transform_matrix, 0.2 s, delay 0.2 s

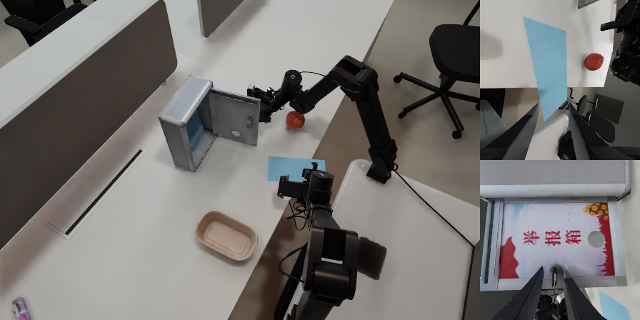R 448 -173 138, 25 97 0, -1 0 -100, 30. L 194 -109 55, 42 -66 -63, 25 -58 78, 47. Camera 104 419 956, 30 -44 -85, -83 -56 0
right matrix: 0.967 -0.015 0.253 0.448 -0.253 0.002 0.967 -0.173 -0.015 -1.000 -0.002 0.138; gripper: 0.030
left matrix: 0.871 0.251 0.422 0.194 0.484 -0.578 -0.657 -0.109 0.079 0.777 -0.625 0.055; gripper: 0.047

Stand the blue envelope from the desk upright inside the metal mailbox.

right matrix: 0.967 -0.015 0.254 0.448 -0.254 0.002 0.967 -0.174 -0.015 -1.000 -0.001 0.138; gripper: 0.031
left matrix: 0.870 0.309 0.384 0.179 0.492 -0.546 -0.678 -0.122 0.000 0.779 -0.627 0.042; gripper: 0.048
